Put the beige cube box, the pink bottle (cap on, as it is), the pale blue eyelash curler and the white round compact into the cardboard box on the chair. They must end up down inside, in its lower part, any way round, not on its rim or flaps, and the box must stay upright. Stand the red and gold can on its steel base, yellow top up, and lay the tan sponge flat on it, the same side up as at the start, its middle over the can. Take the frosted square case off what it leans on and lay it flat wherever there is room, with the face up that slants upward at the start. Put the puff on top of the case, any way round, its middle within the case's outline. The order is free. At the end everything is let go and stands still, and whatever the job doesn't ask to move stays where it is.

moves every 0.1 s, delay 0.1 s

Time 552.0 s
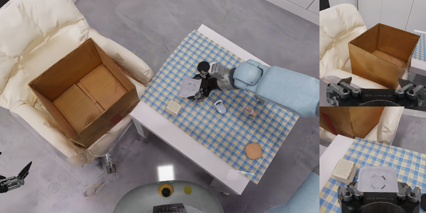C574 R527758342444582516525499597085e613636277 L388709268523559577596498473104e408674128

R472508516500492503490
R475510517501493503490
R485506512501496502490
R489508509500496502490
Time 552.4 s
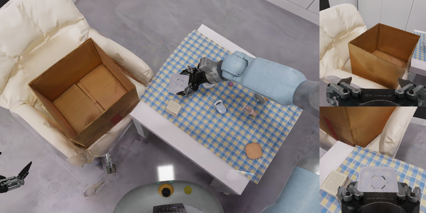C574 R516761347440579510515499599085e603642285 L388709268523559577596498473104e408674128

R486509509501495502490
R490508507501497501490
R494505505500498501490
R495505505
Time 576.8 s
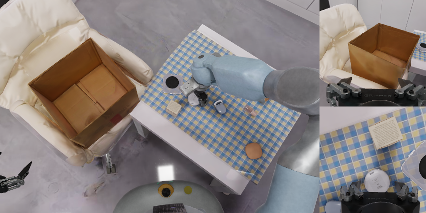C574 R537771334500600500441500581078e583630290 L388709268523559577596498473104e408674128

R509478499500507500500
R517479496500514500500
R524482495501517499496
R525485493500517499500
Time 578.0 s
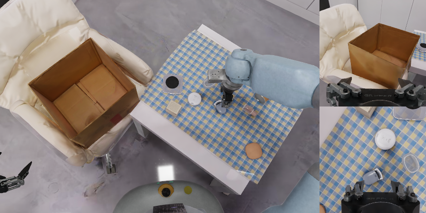C574 R564755328505600498504502600061e602618276 L388709268523559577596498473104e408674128

R529497494500518499492
R529498494501518499494e502487490
R529500494501518499500e496484493
R532500495500517497500
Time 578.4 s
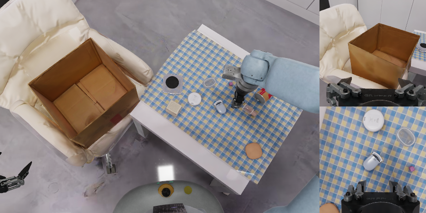C574 R576754325505600497531501595053e607616272 L388709268523559577596498473104e408674128

R519501496500510498500
R514502498501508499500
R516503497500511500500e491490501
R513503497500508500500e482486504
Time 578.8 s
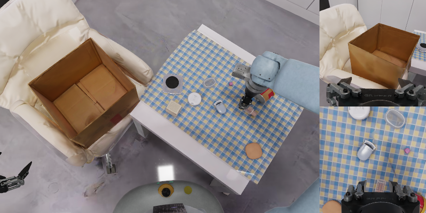C574 R584755323506600496547501588052e609614270 L388709268523559577596498473104e408674128

R513501501501504497500
R510502499500505499500
R509504497500506499500e488494504
R510505498500506499500e482492506
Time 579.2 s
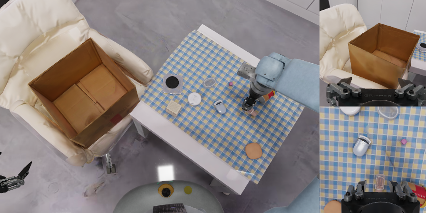C574 R588756323506600495555501584052e604611271 L388709268523559577596498473104e408674128

R507502500
R507502500500503499500
R505503500500504500500e483494506
R506504499500504500500e477493508
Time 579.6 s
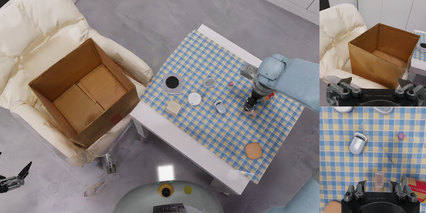C574 R590757322506600495559501580052e600610273 L388709268523559577596498473104e408674128

R508503499500502498500
R506504498500503499500
R504504499500503499500e485498506
R504503499e480496507
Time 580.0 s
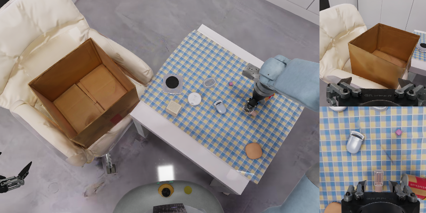C574 R592759322506600494563500578052e594608275 L388709268523559577596498473104e408674128

R504501500
R502501499
R500500500
hold
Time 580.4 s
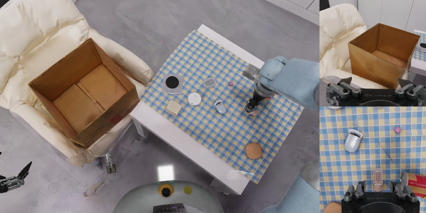C574 R593760321507600494564500577052e590608277 L388709268523559577596498473104e408674128

hold
R501503501
R501506501
R502514500
R502520501501499500500e490512512
R501521499e488513513
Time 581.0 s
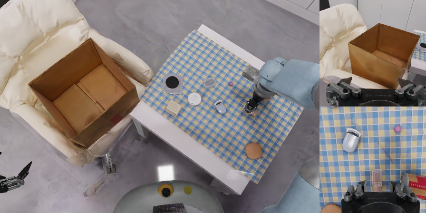C574 R593763322507600495563500577052e590610278 L388709268523559577596498473104e408674128

R503519498
R503513499
R501507500
R500503502
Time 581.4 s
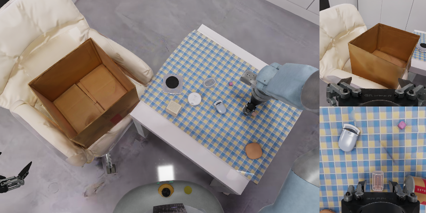C574 R594770321508600495563499578052e587614282 L388709268523559577596498473104e408674128

R499503501
R499502501500500501460
R499501500500500501460e495500502
R500500500500500500460e495499502
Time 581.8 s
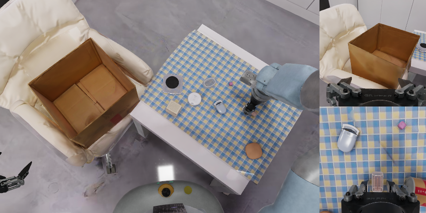C574 R594771321507600495563500578033e587615282 L388709268523559577596498473104e408674128

R501500499500499499477
R500500499500500500477
R500500499500500500477
R500495500
R500491500
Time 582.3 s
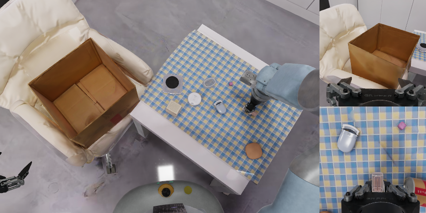C574 R594771321507600495563499578025e586614282 L388709268523559577596498473104e408674128

R501480500
R501472499
R500468501
R500468499
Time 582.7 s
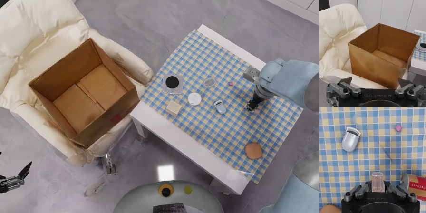C574 R594762322507600495563500578025e585609279 L388709268523559577596498473104e408674128

R501481499
R501494500e494496499
R501500498e494500502
hold
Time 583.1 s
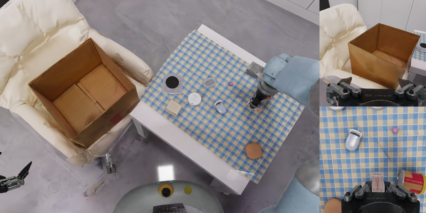C574 R594756322507600495563499578025e584604276 L388709268523559577596498473104e408674128

hold
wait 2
R495501496499498500490
R490501493500497500490
R481501489500494500490
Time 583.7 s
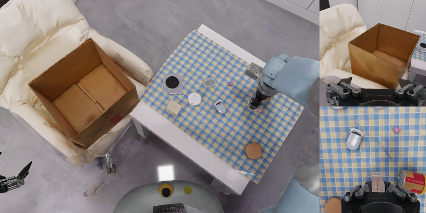C574 R593756321507600495562500579025e583603276 L388709268523559577596498473104e408674128

R474501485500492500490
R471501483500491500490
R472502481500491500490
R472503481500490501490e500496496
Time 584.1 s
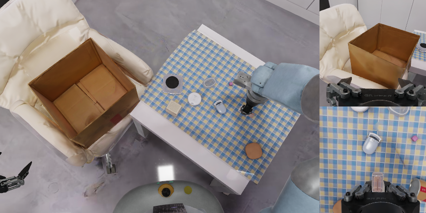C574 R584756315508600496553499585025e579601275 L388709268523559577596498473104e408674128

R471504481499490501490e503498497
R471505482499491500490
R471506483500491500490
R472508481500491500490
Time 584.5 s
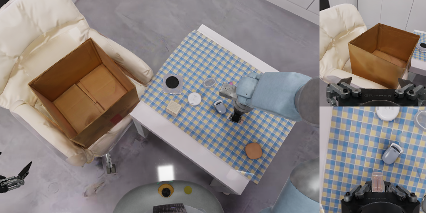C574 R572758308508600497541499591025e578600275 L388709268523559577596498473104e408674128

R473510481500491500490e501506505
R483507488499494500490e508506503
R486507490499495501490
R486509492500495500490
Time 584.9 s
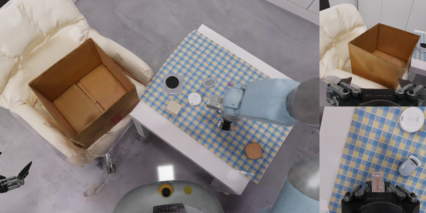C574 R564761302509600497532500595025e577602276 L388709268523559577596498473104e408674128

R488507492500496500490
R492506495500497500490
R494506497500497500490e506506504
R494507497500497501490e507508504
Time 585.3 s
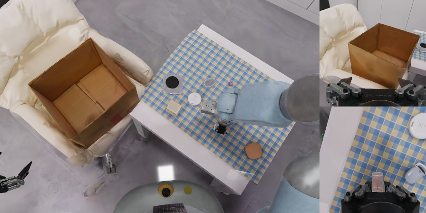C574 R560764300509600498527500596025e575604278 L388709268523559577596498473104e408674128

R494507497500497501490
R496508498
R497507500
R499506501
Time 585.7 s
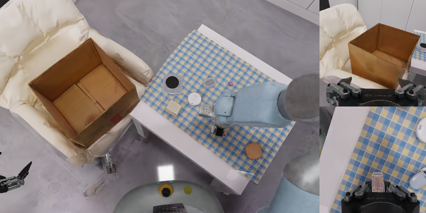C574 R559767298509600498524500597025e576606280 L388709268523559577596498473104e408674128

R499505503
R499505502
R499506502e506507503
R499504502e506506502
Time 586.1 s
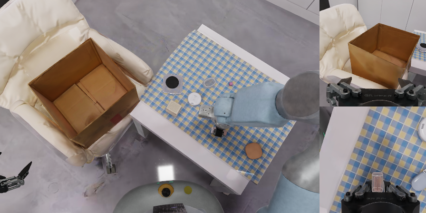C574 R559770298509600498523500597025e576608281 L388709268523559577596498473104e408674128

R499501502501500500522
R499500503501500500522
R499500501500500500518
R499500500500500500506
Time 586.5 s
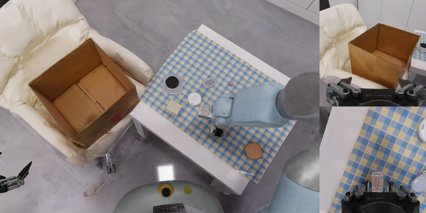C574 R558770299509600498523500597042e577609282 L388709268523559577596498473104e408674128

hold
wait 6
R500491501
R500482501
R510473509500495499500
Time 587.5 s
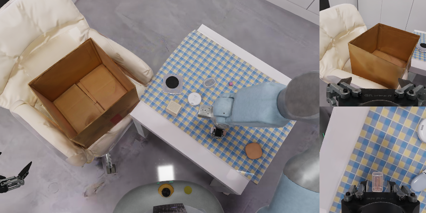C574 R558768299509600498523500597044e578607280 L388709268523559577596498473104e408674128

R520468515500490499500
R525473520502489499512
R525480521502488499512
R526485518501488498515
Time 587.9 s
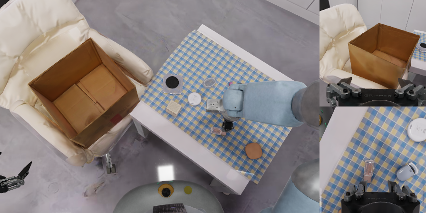C574 R565757304510600500509499600051e579599274 L388709268523559577596498473104e408674128

R526486520501488498509e513495491
R526488519501488499512e515497492
R526490520501488499509
R527491520501487498513
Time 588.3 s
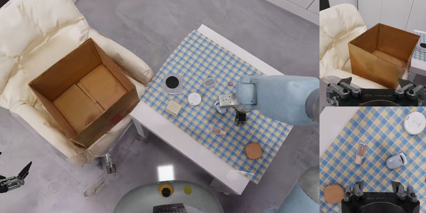C574 R575753312512599503489498599066e583597270 L388709268523559577596498473104e408674128

R528491520501488498509
R528493520500488499513
R529494520500488499509e511503499
R530496521501488498506e511504500
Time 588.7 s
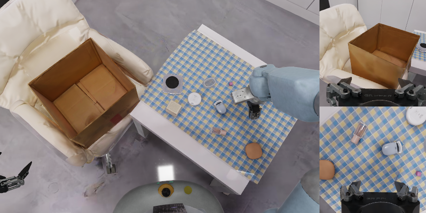C574 R586750319512599506470498595080e584597269 L388709268523559577596498473104e408674128

R528498520501488498500
R528500519500488498500
R528501519500488499500
R518501512500493499500
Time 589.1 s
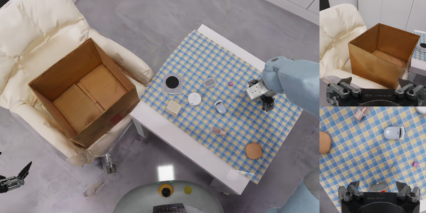C574 R597749327513599508452499588084e588599270 L388709268523559577596498473104e408674128

R516502511500494499500
R516503511500492499500
R515502509500495499500
R509502505500497499500
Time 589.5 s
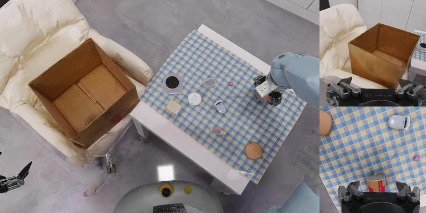C574 R603750332513599510443499582084e590602272 L388709268523559577596498473104e408674128

R508502505500497499500
R509503505500496500500
R510503506500496500500
R507502503
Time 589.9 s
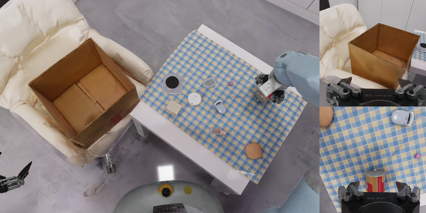C574 R606751334513599511439499579084e590603273 L388709268523559577596498473104e408674128

R505502502500498499500
R505502502
R506502502500498500500
R507502503500497500500
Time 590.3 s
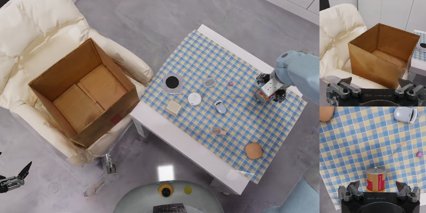C574 R607752335513599511437499577084e591605274 L388709268523559577596498473104e408674128

R507503503
R506503503500498499500
R504502501
R502501500
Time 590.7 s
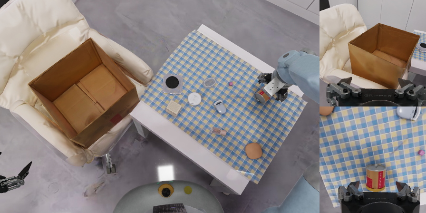C574 R609753336513598512434499576084e592606274 L388709268523559577596498473104e408674128

hold
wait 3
R502504499
R503508500
R504518501
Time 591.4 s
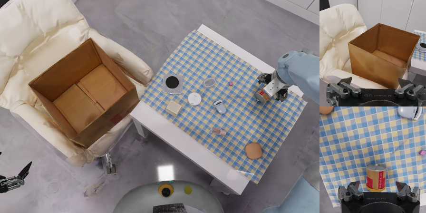C574 R609755336513598512434500575084e592607275 L388709268523559577596498473104e408674128

R504526502
R503527502
R503525503
R502516503
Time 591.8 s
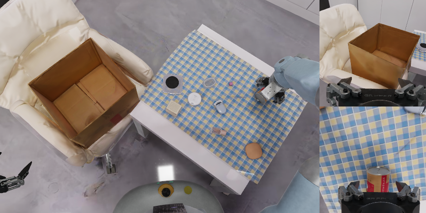C574 R611764337513598511434500575084e592613279 L388709268523559577596498473104e408674128

R501509501
R500504503
R500503502
R500501501500500500460
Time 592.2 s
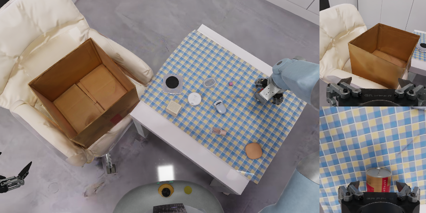C574 R612768337513598511434500575084e592617281 L388709268523559577596498473104e408674128

R500500501500500500460
R499500501500500500460
R499500500500500500460
R499500500500500500460
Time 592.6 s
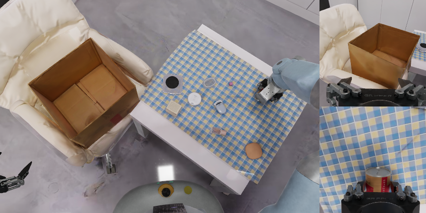C574 R612768338513598511434500575056e592617281 L388709268523559577596498473104e408674128

R499500500500500500460
R499496500
R499491500
R499480500
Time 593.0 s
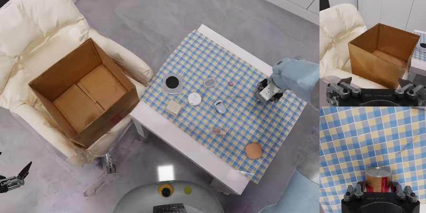C574 R612767338513598511434500575056e592616281 L388709268523559577596498473104e408674128

R500471500
R500467501
R500468500
R500481499
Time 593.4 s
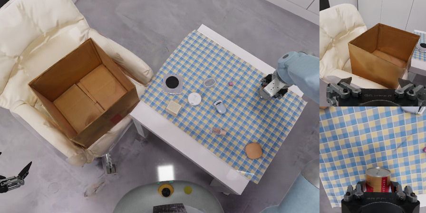C574 R612756338513598511434500575056e592609276 L388709268523559577596498473104e408674128

R500494500
R500500498
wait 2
R498501495500503500490
R496502492500506500490
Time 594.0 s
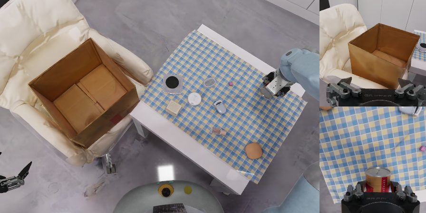C574 R611753338513598512435500576056e592606274 L388709268523559577596498473104e408674128

R491502486500511500490
R487503481500516500490
R484504478500517500490
R485505478500517500490
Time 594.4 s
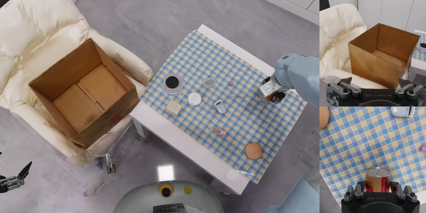C574 R608754332516598509451500587056e591605274 L388709268523559577596498473104e408674128

R485506478499516501490
R485507478499516501490
R485508479500517500490
R485509479500517500490
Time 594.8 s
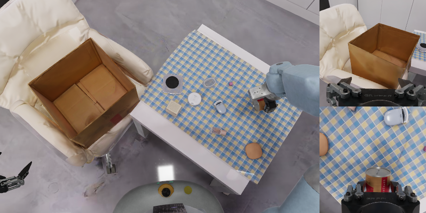C574 R603757323517598505475500597056e591604273 L388709268523559577596498473104e408674128

R486509482500515501490
R489510484500513501490
R494506491500507500490
R495505494499505500490
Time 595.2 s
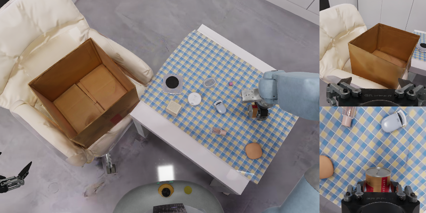C574 R599760316518598501495499600056e592605274 L388709268523559577596498473104e408674128

R495505496500506500490
R496507496500506500490
R496508495500506500490
R498505497500504500490
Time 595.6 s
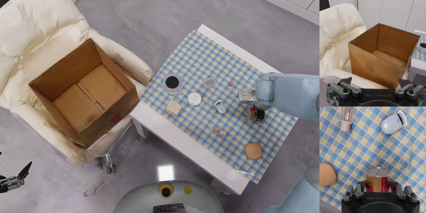C574 R597763314518598499504500600056e592607275 L388709268523559577596498473104e408674128

R499504499
R499506500
R499506501
R500505501
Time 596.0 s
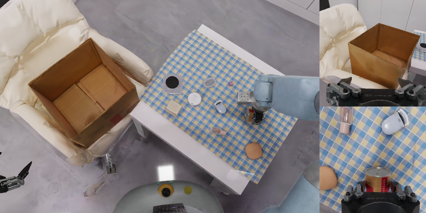C574 R597765313518598499506500600056e592608276 L388709268523559577596498473104e408674128

R500505502
R500506501
R500504502
R500502501500500500521
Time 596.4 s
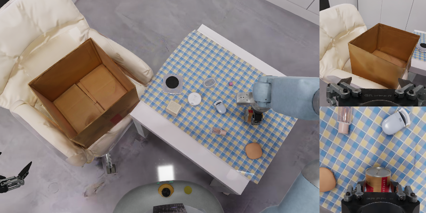C574 R597767313518598499506500600056e592610277 L388709268523559577596498473104e408674128

R499500502500500500521
R499500501500500500518
R499500501501500500506
hold
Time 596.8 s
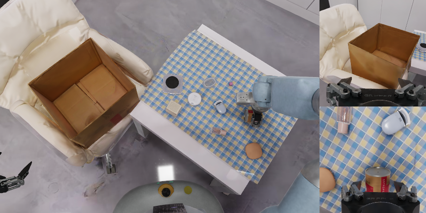C574 R597767313518598499506500600075e593610277 L388709268523559577596498473104e408674128

hold
hold
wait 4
R499491500
R499483500
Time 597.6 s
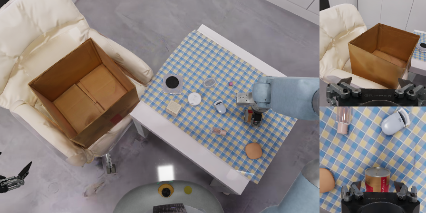C574 R596767313518598499506499600075e593609276 L388709268523559577596498473104e408674128

R501474500501500503500
R502469499501499506500
R505478498503499511500
R507489497505499514500
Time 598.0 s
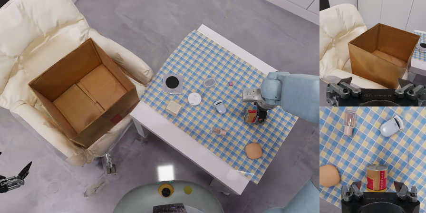C574 R596757314510599501505498600075e597603269 L388709268523559577596498473104e408674128

R509496495505500514500
R507496497504499513500
R508496497505499514506
R510496498506499516506
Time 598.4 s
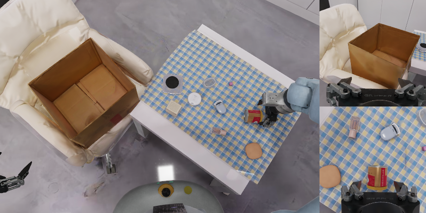C574 R597754312489599508504492600076e611603257 L388709268523559577596498473104e408674128

R511497498506499517507
R512497499505499516505
R510498499503500509500
R510499500503500507500
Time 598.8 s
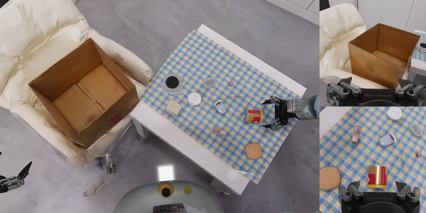C574 R600753311466593515505486599083e624609247 L388709268523559577596498473104e408674128

R506498499504498510500
R510501497503499510500
R508500499502500505500
R507502500502500506500e516518486
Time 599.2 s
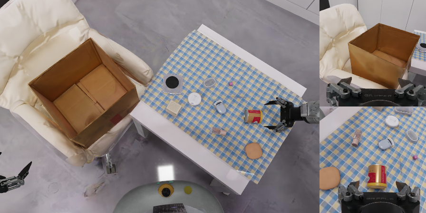C574 R602753311454587519505482598084e631616242 L388709268523559577596498473104e408674128

R504502500504499510500e523529480
R506504500503499509500
R505501501502500504500
R504500502e504505495
